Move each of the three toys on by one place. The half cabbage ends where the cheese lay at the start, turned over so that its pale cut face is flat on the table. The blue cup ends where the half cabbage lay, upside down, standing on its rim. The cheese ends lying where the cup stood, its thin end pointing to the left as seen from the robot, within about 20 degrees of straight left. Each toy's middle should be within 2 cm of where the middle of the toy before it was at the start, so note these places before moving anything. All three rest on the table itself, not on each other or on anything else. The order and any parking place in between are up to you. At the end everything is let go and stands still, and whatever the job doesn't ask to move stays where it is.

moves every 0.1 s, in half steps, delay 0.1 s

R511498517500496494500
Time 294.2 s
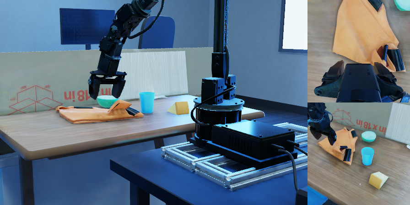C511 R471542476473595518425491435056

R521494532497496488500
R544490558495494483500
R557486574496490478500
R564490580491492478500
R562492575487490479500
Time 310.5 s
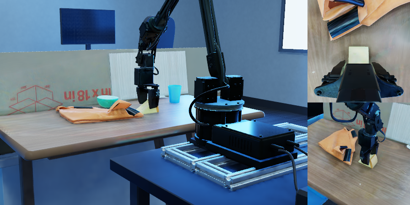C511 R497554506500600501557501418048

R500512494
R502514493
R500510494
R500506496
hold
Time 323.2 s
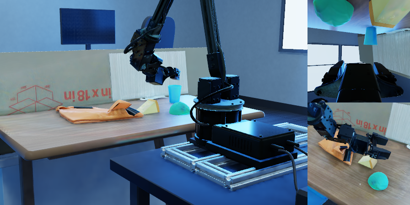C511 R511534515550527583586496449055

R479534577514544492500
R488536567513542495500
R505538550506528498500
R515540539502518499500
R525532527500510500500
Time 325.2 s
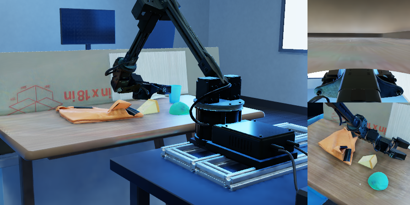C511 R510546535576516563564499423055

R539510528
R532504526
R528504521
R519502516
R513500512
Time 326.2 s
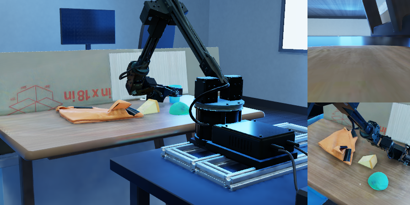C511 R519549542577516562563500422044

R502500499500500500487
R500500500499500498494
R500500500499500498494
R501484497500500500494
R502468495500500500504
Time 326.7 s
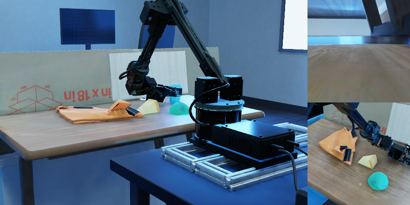C511 R519549542577516562563500422042

R492448490
R482436486502500499500
R482444488
R486464486
R489478489
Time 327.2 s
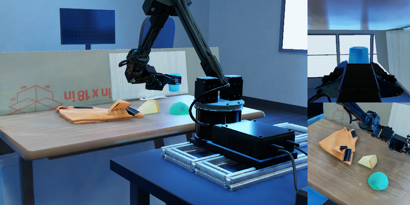C511 R518539542576515563563500423042

R494488491
R497492493
R497492493
R495492493
R497492493
R496496495
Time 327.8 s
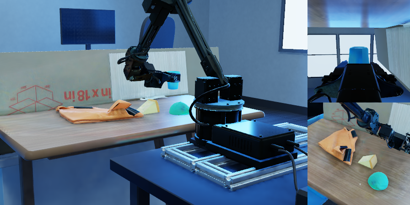C511 R517538541577515563563500423042

R499498496
hold
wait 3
R505488507499492486500
R510474513495484472500
R507460519493472449500
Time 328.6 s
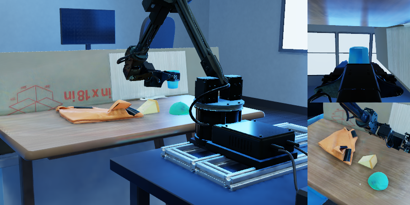C511 R517536541575512565566494425042

R502450523491464435500
R489454517492460424500
R484456513492458419500
R467466504494456419500
R454472499498454417500
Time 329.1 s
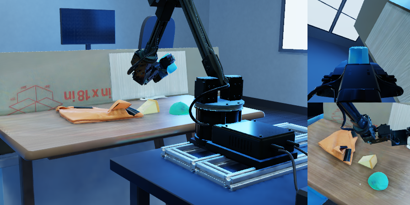C511 R511525545540477589568442454042

R444484488502454418500
R438488484508454422500
R430498476516454425500
R426502471523452427500
R424508470531450430500
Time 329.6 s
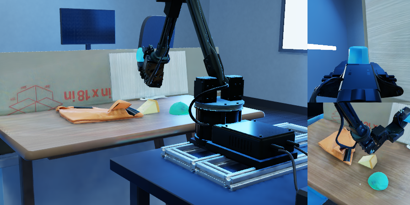C511 R491521540474463589524408469042

R425508474539452435500
R429514472548452440500
R434522470553450445500
R446532472557452449500
R456536474560454455500
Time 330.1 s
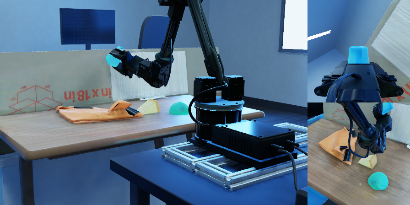C511 R470522529418466545495425434042

R470544478559458460500
R480550482557460465500
R492554486552462469500
R502558488548466470500
R508558493544470474500
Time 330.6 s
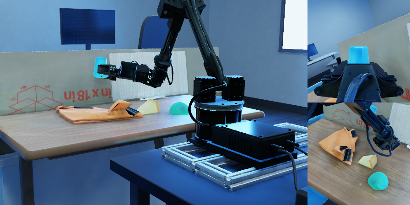C511 R462532521401487494509470405042

R511556496539472478500
R516558498533476481500
R517558500528480483500
R514554503516486487500
R510550505510494492500
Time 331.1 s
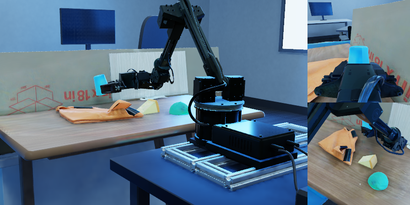C511 R463544518405510471529498404042

R503544503506498493500
R500540500
R501524504501500497514
R503516503499500498514
R503512503499500498509
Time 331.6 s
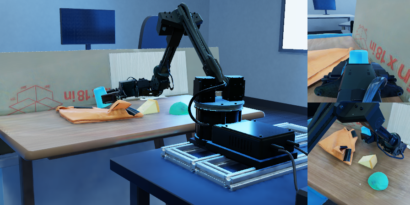C511 R463550518406512469532501405050

R504512505
R504512505
R504512505
R503508503
R500506500
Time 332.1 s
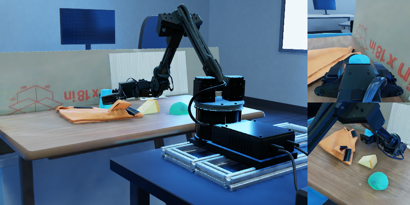C511 R463551518406512469532501405055

hold
hold
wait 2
R524484508
R544466513
R557444520
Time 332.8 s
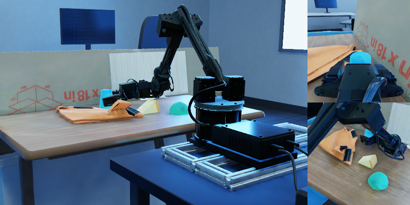C511 R465552518406514467533501406055

R564424520499502503500
R544432513
R526448505
R513470499
R503484497
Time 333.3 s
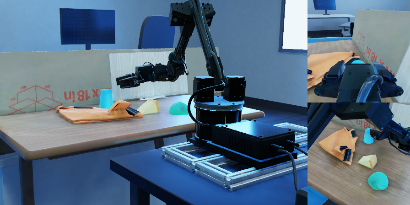C511 R475539523406513469532502405055

R503492497
R503492497
R503492497
R504492499
R504494499
R502496499
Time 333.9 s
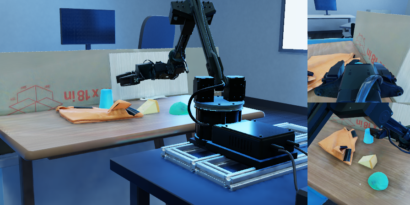C511 R476538522406513468532502405055

hold
hold
hold
hold
hold
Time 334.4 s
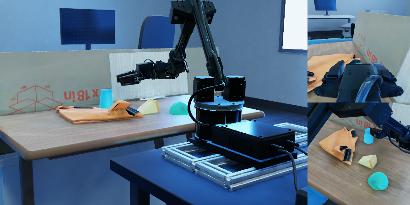C511 R476537522406513469532502405055

hold
hold
hold
hold
hold
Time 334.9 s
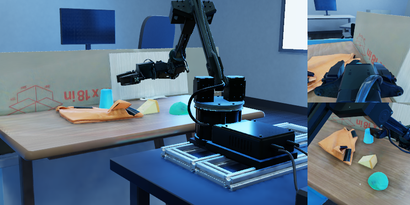C511 R476537522406513469532502405055

hold
hold
hold
hold
hold
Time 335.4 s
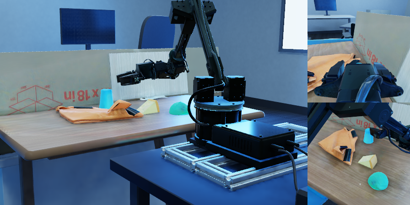C511 R476537522406513469532502405055

done
